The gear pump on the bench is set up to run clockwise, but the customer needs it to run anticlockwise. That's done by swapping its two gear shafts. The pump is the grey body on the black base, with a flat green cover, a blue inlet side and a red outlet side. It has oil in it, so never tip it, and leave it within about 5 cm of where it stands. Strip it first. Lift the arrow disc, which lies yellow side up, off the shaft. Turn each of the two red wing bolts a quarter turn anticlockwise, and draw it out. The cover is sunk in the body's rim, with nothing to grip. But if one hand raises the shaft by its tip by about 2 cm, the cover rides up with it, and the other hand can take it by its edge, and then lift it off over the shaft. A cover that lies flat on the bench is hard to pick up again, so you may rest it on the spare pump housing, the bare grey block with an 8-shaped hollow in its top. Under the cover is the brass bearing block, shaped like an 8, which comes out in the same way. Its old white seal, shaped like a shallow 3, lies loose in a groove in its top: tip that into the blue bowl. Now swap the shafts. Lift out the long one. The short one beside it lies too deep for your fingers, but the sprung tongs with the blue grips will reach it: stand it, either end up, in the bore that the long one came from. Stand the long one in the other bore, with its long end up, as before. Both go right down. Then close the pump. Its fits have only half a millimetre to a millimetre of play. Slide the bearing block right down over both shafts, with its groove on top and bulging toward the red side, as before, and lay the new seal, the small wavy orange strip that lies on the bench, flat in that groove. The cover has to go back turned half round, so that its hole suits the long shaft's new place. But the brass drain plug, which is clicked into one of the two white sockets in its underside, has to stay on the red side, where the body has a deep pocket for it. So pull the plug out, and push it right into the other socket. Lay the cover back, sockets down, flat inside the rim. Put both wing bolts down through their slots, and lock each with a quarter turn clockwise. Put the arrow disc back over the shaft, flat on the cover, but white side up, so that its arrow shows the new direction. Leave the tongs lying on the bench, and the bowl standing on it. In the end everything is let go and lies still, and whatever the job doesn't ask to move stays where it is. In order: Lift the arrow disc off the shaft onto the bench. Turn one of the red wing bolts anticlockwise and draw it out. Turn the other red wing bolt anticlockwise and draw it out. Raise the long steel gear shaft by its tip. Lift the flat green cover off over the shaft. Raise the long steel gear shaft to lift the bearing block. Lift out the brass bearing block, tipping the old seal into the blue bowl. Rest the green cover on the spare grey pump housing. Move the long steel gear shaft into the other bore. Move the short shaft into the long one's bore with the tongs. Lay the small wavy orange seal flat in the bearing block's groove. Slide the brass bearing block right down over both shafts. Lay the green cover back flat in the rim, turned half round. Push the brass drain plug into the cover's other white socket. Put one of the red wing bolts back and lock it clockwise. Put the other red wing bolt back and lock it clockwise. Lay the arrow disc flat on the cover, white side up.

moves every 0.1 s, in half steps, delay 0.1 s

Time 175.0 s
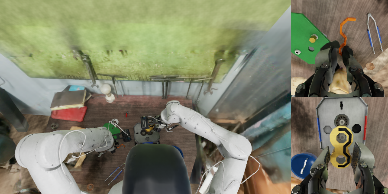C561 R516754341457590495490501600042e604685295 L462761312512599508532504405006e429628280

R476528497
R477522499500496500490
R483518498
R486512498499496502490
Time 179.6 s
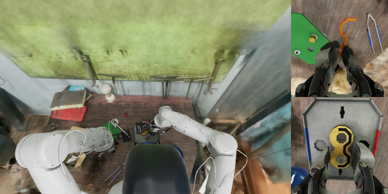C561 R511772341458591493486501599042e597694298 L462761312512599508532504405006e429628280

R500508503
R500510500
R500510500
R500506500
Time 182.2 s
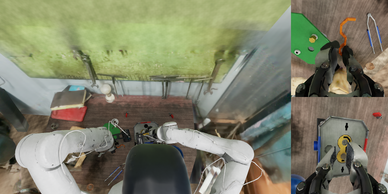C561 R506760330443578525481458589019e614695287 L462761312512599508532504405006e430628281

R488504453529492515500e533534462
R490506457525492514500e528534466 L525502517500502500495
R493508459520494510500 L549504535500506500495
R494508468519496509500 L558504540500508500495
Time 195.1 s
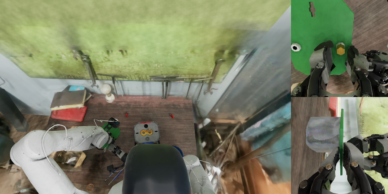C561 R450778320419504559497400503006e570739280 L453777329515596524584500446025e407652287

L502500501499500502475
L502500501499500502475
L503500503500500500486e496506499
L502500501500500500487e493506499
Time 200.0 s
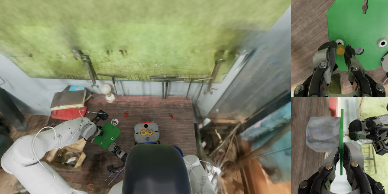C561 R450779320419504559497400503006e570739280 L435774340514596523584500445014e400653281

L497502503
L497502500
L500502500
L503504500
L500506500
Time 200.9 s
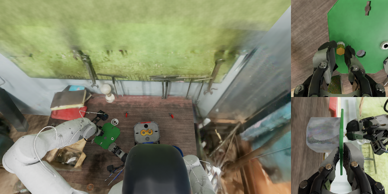C561 R450778319419504559497400503006e570739280 L434777340514596524584501446014e400654282

L500512500
L502508501
L500500500
L500500500
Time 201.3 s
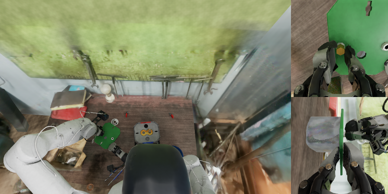C561 R450779320419504559497400503006e570739280 L435777341514596524584501445014e400655283

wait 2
L500500500500500500514
L500500500500500500509
L500500500500500500506
hold
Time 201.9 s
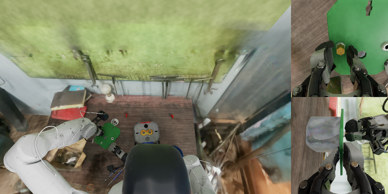C561 R450779320419504559497400503006e570739280 L435777341514596524584501446022e400654282

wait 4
L500470500
L500440500
L502448507
R501494498 L504458511
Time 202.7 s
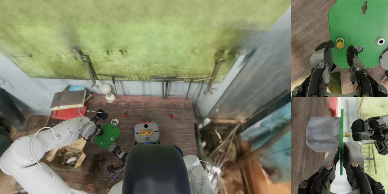C561 R450778320419504559497400503006e570739280 L435770341514596524584501445022e399651279

R503486500 L506454511
R505480504 L508444518
R505478507 L510442519e490488481
R529466507 L510452522e493494486
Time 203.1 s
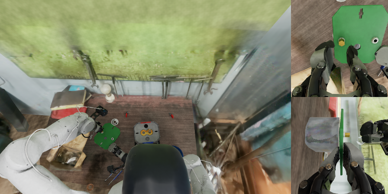C561 R450776319419505558496400503006e574738281 L436760342514597522584501445022e399647277

R551456505 L510462525
R557456508 L509468524
R554456505 L509468524
R558454503 L509468524
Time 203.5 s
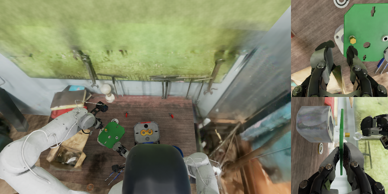C561 R461769319419505558497400504006e584734283 L437754346514596523584500446022e400646276

R557456505 L507468522
R557456505 L515470529
R557456505 L522470538
R554458505 L524472537
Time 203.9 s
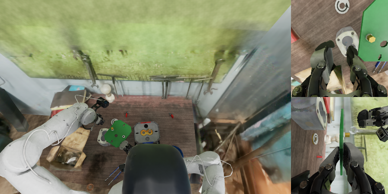C561 R473761319419505559497400504006e596728283 L440748351514596523584500446022e402645277

R555456504 L526484522503506497506
R558454503e562472478 L529494509505512494506
R555458504e559474475 L526500504505512494500
R557456505 L527500503504512493500
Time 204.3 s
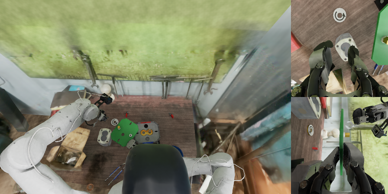C561 R484754319419505558497400504006e608722279 L445746355519595525580500440027e404644279

R560452505 L528500501504512493500
R556456506 L524498503504512495500
R556456506 L527498503504512495500e490514502
R558456503 L530500502504512493500e492516503
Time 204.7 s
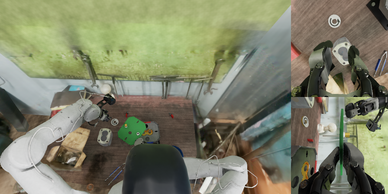C561 R495746319419505558497400504006e619714273 L450746355524594525574499433027e404646280

R557456505 L528500501502512491500
R557456505 L526498504505512494500
R560454505 L526498507505512494500
R557456505 L527498503504512493500
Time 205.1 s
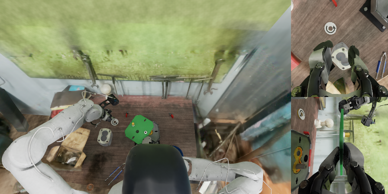C561 R507738319419505558497400504006e628707266 L456746355531592525568497427027e403647281

R533472505466504526495 L530498505507514492500
R509486505431506554495 L537498506507518492500
R500490503422506562495 L541498504505518491500
R500494503420504560495 L540498506506518490500
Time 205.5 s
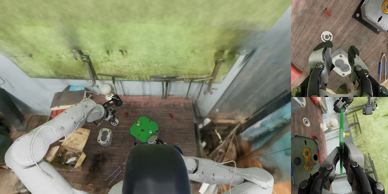C561 R511736319419505559527415545006e632704260 L463746356539589524558496419027e404649283

R500492503422504562495e503516481 L539498505506518490500
R502494504422506562495e503520479 L539498505505518491500
R503498503420506560495 L540498506505518491500
R503496503420506560495 L539498507508518491500e501522514
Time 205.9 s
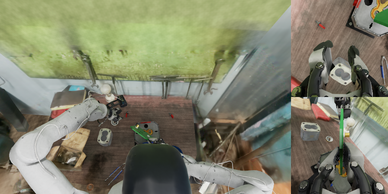C561 R511736320419504559556476579006e633707257 L471746357549585521546496411027e406652285

R502496504420504560495 L537498506508518491500e499524513
R502496504420504560495 L539498505505516488500
R505496507420506560495 L539498505505516491500
R503496505420506560495 L540498506505518491500
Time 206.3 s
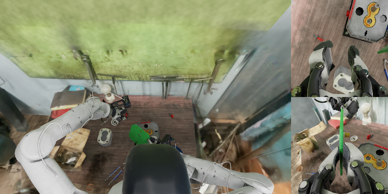C561 R511736320419503559552552568006e633708255 L479746358556581518534498406027e407655288

R502498504427504556495 L537498506505518491500
R502498504439504545495e499514486 L529500507505514494500
R502500504451502534495e499514486 L526498504505510494500
R500496500474500520495 L516498503503506497500
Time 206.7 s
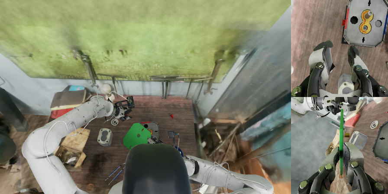C561 R512736320420504559527591531006e633710253 L486746358562577515523500403027e409657291

R502498501481502515495 L511498502501504498500
R502498501474502520495 L513498503503506497500
R499498502473500522495 L514498502502506494500
R500498503474500520495 L513498503501506496500
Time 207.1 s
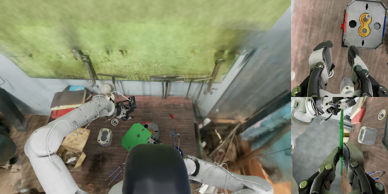C561 R512736320420503559514598514006e633711252 L488746358564575513519500402027e411659292

R500498503476502519495 L513498503503506497500
R499496502476502519495 L514498505503506497500
R497494500487500512495 L509498502
R496492499 L503498503
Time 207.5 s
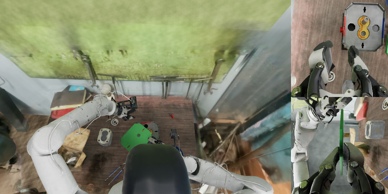C561 R512737320420504560503600497006e633711252 L490746359566574511516500401027e411660293

R497494500 Le491506498
R498496499
R498496499
R497496500
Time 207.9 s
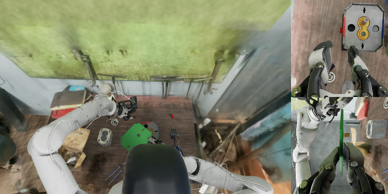C561 R512736320420504560502600497006e632711252 L490746359566574511515500401027e411661293

R497496500
hold
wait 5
R509516505500514500495
R518534513498530499495
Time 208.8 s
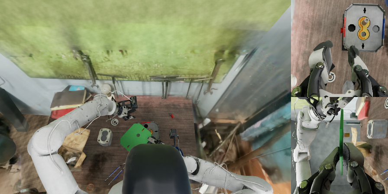C561 R513736321423502563502600499006e632713252 L490746359566574511516501401027e411661293

R516546509496532499495
R513544506494532500495
R515546508494534500495
R515546508496532499495
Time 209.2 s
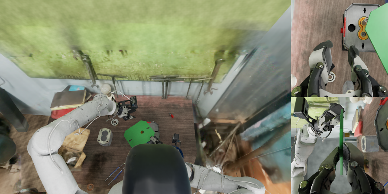C561 R517745324442504581502600496006e628721252 L490746359566574511516501401027e411661293

R515548508496532499495
R516546509497532500495
R515546508497532500495
R516546509496532499495
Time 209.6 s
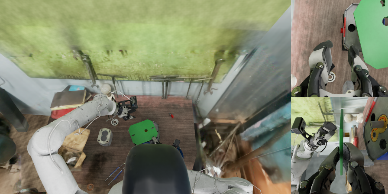C561 R521753327463505593501600495006e621730252 L490746359566574511516501401027e411661293

R507530504496518499495e471536488
R507524504497516500495e474530488
R515524508500522500495
R509526505498518499495
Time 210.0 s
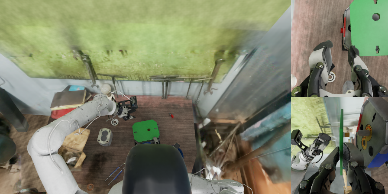C561 R523759328478507597500600493006e614737251 L490746359566574511516501401027e411661293

R505518504498512499495
R503514503500506500495
R502516501
R503514500e496508486
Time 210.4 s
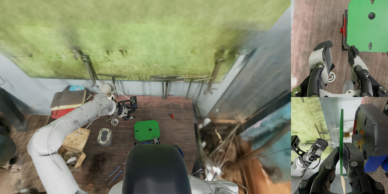C561 R524762329483507598499600493006e611741250 L490746359566574511516501401027e411661293

R500514500e496508483
R503516500
R501514498
R500506500
